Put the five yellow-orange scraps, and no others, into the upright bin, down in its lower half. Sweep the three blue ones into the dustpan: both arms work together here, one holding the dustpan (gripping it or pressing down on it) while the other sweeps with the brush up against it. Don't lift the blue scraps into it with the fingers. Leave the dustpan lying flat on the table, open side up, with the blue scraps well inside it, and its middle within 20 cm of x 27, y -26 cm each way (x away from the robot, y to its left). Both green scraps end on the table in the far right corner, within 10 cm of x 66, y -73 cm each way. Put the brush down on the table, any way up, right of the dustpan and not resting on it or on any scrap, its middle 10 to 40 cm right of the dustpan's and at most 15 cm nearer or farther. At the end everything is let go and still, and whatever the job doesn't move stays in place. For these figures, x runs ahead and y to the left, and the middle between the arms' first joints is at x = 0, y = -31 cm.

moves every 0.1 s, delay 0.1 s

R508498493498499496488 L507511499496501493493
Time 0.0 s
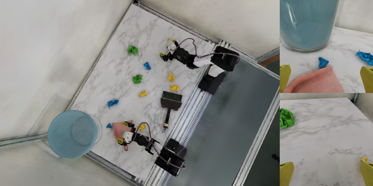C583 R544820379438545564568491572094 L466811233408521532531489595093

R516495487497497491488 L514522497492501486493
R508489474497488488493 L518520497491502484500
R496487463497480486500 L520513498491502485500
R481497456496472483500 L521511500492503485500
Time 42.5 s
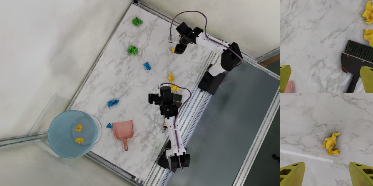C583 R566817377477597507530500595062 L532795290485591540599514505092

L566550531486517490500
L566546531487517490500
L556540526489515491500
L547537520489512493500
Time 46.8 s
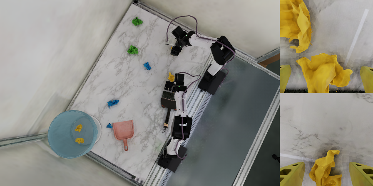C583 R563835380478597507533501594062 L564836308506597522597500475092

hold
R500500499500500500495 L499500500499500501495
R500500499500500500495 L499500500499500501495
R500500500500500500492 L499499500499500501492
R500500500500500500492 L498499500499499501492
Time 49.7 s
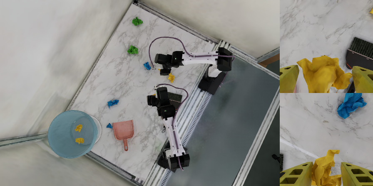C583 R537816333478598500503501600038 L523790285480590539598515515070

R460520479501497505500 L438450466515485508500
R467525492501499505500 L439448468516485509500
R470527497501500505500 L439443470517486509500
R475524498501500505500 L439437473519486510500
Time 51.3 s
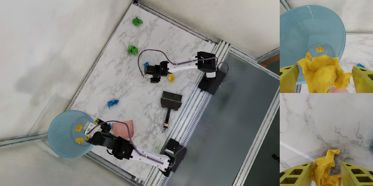C583 R523834325477597499499501600038 L434751237427562527542510590070

L429499478513485506500
L440509487510489504500
L450515494507493503500
L462522499504496501500
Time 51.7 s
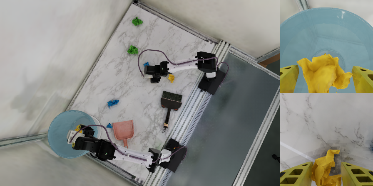C583 R523834325477597499499501600038 L414759230425564519527503596070

L467525502503498500500
L470528503502499499500
L472532504502500498500
L475535506503501497500
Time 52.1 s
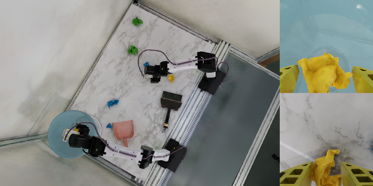C583 R523834325477597499499501600038 L406774231431570517526501597070

L477537508504501496500
L479535511506503496500
L482533514507505496500
L486533517509506495500
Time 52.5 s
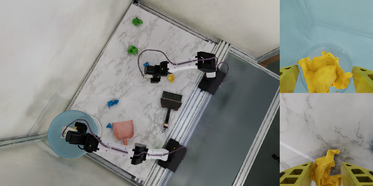C583 R523834325477597499499501600038 L401790233437576517526500596070

L488533519510507494500
L488531518510507495500
L488531516509506496500
L492518511508504498500
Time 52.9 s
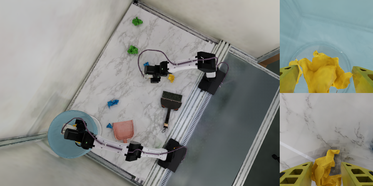C583 R523834325477597499499501600038 L398804238445580523531494595070

L493503507507503500500
L494491505506502502500
L493487504506502504500
L495491503506502503500
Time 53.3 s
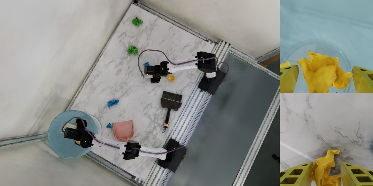C583 R523834325477597499499501600038 L397809239448582525532491594070

L495494503505502502500
L494492502505501503500
L494490502504501504500
L494492503502500503500
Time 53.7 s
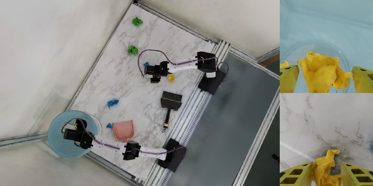C583 R523834325477597499499501600038 L398809239449581528533488594070

L496494503501500503500
L497495502
hold
hold
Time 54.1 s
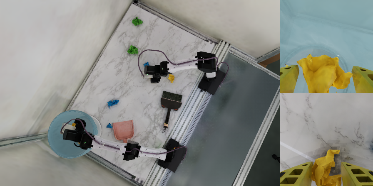C583 R523834325477597499499501600038 L396807240447579530533487593070

hold
hold
hold
hold
hold
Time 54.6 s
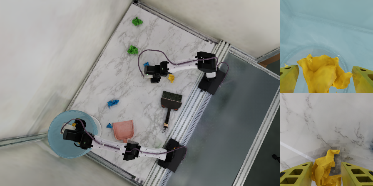C583 R523834325477597499499501600038 L396808240447579530533487593070

L500498500
L500498499
L500498499
L500497499
L500497499
L500496499
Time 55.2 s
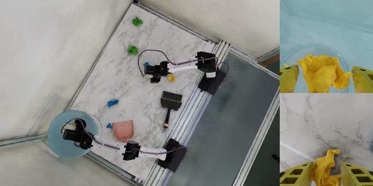C583 R523834325477597499499501600038 L396808240447580530533487593070

L500496499
R500500500500500500540 L500482492498497504524
R500500500500500500540 L501467485495494507524
R508488500500500497529 L503448481494493511514
R517476500500500495508 L503431480494492514500
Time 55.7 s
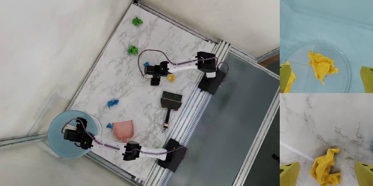C583 R523834325477597499499501600079 L397808238447581526531490595093

R518459501500500496500 L504423481496493516500
R514442502 L506426483497494516500
R494435516501501506500 L512431485498495514500
R481440529501503510500 L515433487499496514500
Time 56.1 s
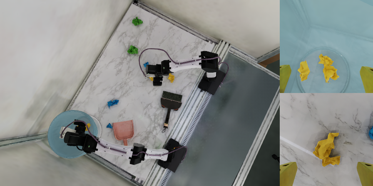C583 R527827325482598499498501600084 L399787233435573521527497596093

R470461547501505510500 L518430489501497514500
R464477561501508509500 L521427490502498515500
R460489565500508508500 L525427495502500515500
R459499563500508506500 L530430499501501514500
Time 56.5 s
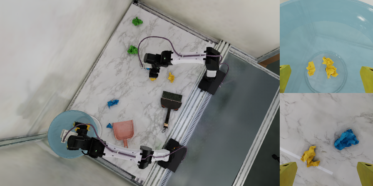C583 R518815340471596503505498600084 L405768231427565521526498597093

R459501560499507507500 L540442512499504511500
R457497559499507509500 L549453525497508508500
R456494558499507510500 L559472541495512504500
R457494557499507509500 L562485547493514501500
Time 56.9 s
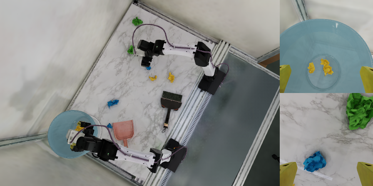C583 R506818360468594508515497599084 L418750235421556525530500595093

R463495548499506509500 L563501547491513497500
R471496540498505507500 L561510546490513496500
R484497523497503504500 L561523543488512493500
R491496511497501503500 L560530540487512492500
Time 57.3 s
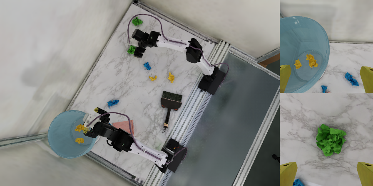C583 R494817376461591512523497597084 L438748253427558535546504589093

R498497503497500501500 L559534538487512492500
R499497501 L558537537487511491500
R498496501 L557540535488511491500
R498496502 L556542534488510490500
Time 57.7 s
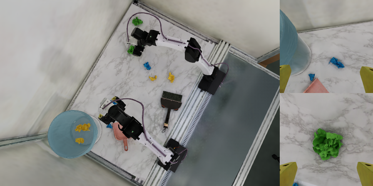C583 R493817377460591512523498597084 L457759270439568540561509579093

R498497502 L555545533488510490500
R500500502 L554545533488509490500
R500501502 L553551534487509489500
L552558534485509488500
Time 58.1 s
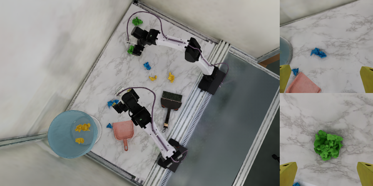C583 R493816377459591510523500597084 L476769284451576543573509568093

L550567535483510487500
L551571534482510486500
L553570532482510486500
L555565532482511486500
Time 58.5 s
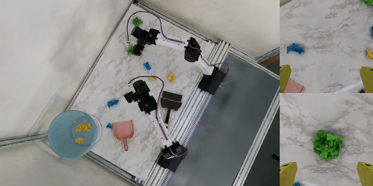C583 R493817377459591510523500597084 L495788299466586538583508556093

L555560534483511487500
L556554535485512487500
L556553532485512487500
L555553529484512487500
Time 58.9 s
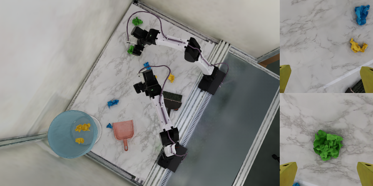C583 R493817377459591510523500597084 L509802311478592532589506545093

L546547525486510489500
L538542521488508491500
L525530506489505493500
L515520496491502495500
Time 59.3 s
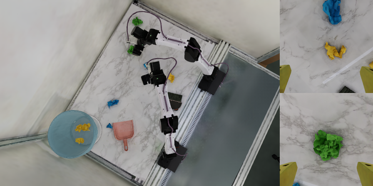C583 R493817377459591510523500597084 L521813324488595528594502535093

L509515489491501496500
L507513489492501497500
L507513490492501497500
L507513491493501497500
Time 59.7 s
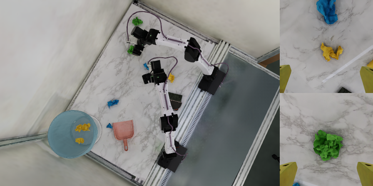C583 R492817377459591510523500597084 L523814324489596527594501534093

L506513491493501497500
L505512492494501498500
L504508495496500499500
L502502498
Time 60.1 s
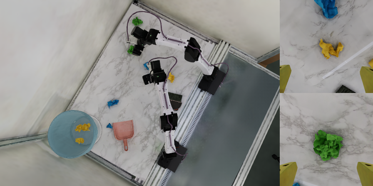C583 R492817377459591510523500597084 L524817322491597522594501534093

L501498500
L500498501
L499498501
L499498501
L499498501
L499498501
L499498501
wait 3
R493511503501504502508 L500504504501491500485
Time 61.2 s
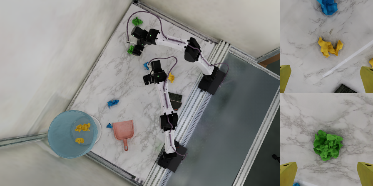C583 R492817377459591510523500597084 L524818322492598521594501534093

R486524507502508503508 L501509507502481500485
R484536507501510503505 L502520512502478500492
R486550506500510501500 L503531516502478501500
R491551502499509498500 L499539516502485502500
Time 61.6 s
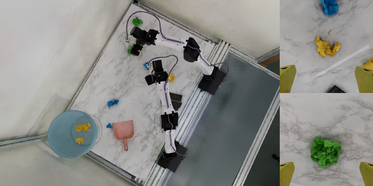C583 R490820379457589512528500596092 L526820323491598520589499547078

R492545500500507498500 L495540514502492502500
R493533498501505499500 L492535510502496503500
R494525498501504500500 L492534506500498503500
R496518498501503500500 L492531503499498503500
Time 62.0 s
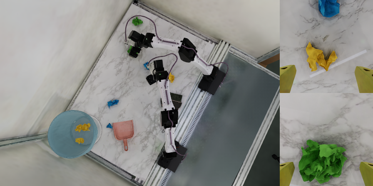C583 R488831380460591513533501594092 L528828326490597520585498553078

R499517498 L492528500498498503500
R500516498 L492522499498498503500
R501516497 L492518499498499503500
R501516497 L492516499498499503500
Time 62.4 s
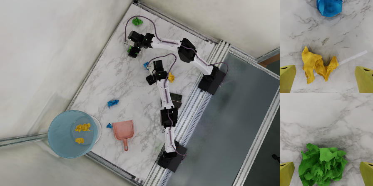C583 R487831380459590514535501594092 L527833326490598520584498554078

R501516497 L492515499499499503500
R501514497 L492514499499499503500
R501509498 L492513499499499503500
R500503500 L493511498
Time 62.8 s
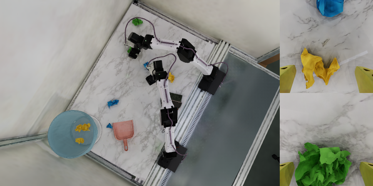C583 R487835379461591515535500594092 L527834326489598519584499554078

L495508499
L498505499
L499502500
hold
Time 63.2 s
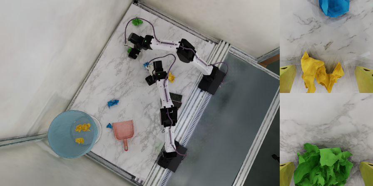C583 R487835379461591515536500593092 L526836326487597518584501554078

hold
R501499500500500500495 L500500499500500500495
R501499500500500500495 L500500499500500500495
R501499500500500500492 L500500499500500500492
R500498500500500500492 L500500498499500500492
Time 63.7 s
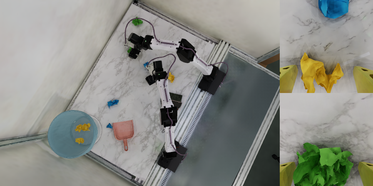C583 R487836379461591515536500593087 L526836327487597519584500554072

R500498500500500500492 L500500498499500500492
R500498500500500500492 L500500497499500500492
R500498500500500500492 L500500497499500500492
R500498500500500500492 L500500497499500500492
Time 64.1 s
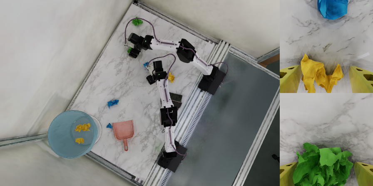C583 R487836379461591515536500593075 L526837327488597520584500554060

R500498500500500500492 L500499496498500500492
R500499500500500500492 L500500496498500500492
R500499500500500500492 L499499497499500500492
R500499500500500500492 L500499497499500500492
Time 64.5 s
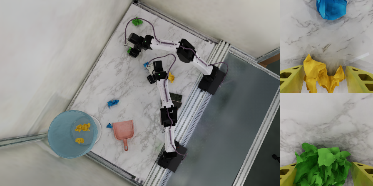C583 R487836379461591515536500593065 L526837327488597520584500554052

R500499500500500500495 L500499497499500500495
R500499500500500500495 L500499497499500500495
R507486497499500498506 L502485490497500500506
R514473495498500497500 L505471482495500499500
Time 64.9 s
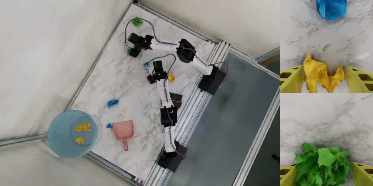C583 R487836379461591515536500593065 L526837327488597520584500554052

R518455496499500497500 L505453479495499500500
R520438498499501499500 L504436481498499501500
R522430516501504503500 L494419488507498503500
R524429533502508506500 L484407492514497506500
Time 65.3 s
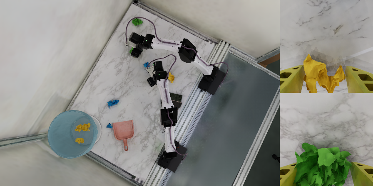C583 R492831377466593513536500593065 L527833320487599509584506554052

R533445554502513505500 L469405485517495509500
R541463569502516504500 L455413475517493511500
R545477572501517502500 L444426466515491512500
R546481569501516502500 L440432465515491513500
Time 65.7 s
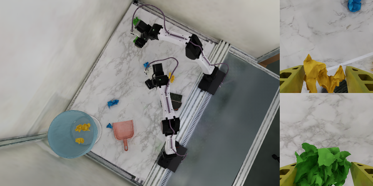C583 R501819394464591520548500588065 L519810312479596517580507559052

R539486562501514502500 L441432470517493513500
R531491557502513503500 L444429473518494514500
R515503544502508503500 L444427473519494515500
R502518534502505503500 L444427472519494515500
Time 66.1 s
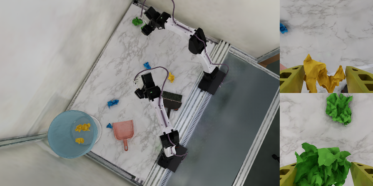C583 R514817415467591527563500578065 L501796297468593519572511568052

R493534523 L444427471518495516500
R489540517500501501500 L444427471518495516500
R488533514 L444427471518495517500
R487524513 L445426471518495517500
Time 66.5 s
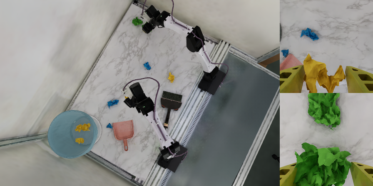C583 R515828421470592526565500576065 L483781283456587524564512576052

R488513512502500503500 L443423471519495518500
R489507511502500503500 L443418472520495519500
R490501510502500503500 L442415472522496520500
R493500508502500503500 L443415472522497521500
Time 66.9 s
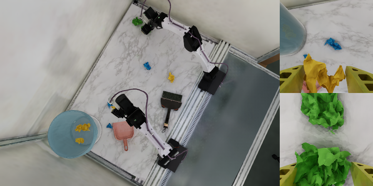C583 R514834423470592526565500576065 L464770269445581522553513583052

R494500506502500503500 L442419470522497521500
R495500506 L441422470521497521500
R496501505 L437431469520496521500
R497501504 L433442470518496520500
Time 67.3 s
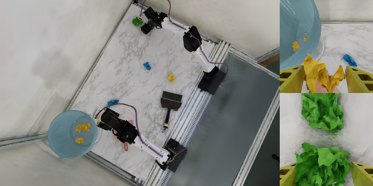C583 R513834423469591527565500576065 L446755252433571523541509591052

R497502503 L429463470515496517500
R498502501 L428474469513496516500
R499503500 L432486473511497513500
R500504499 L435490478509498512500
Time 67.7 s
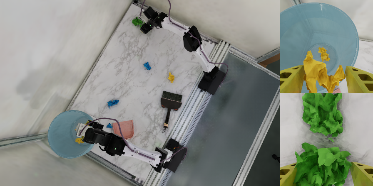C583 R512833424468590528565500576065 L426754236426565518528504596052

R500504499 L444498490508500510500
R501503499 L453506498506502508500
R501502499 L462513507505504505500
L466516512504505504500
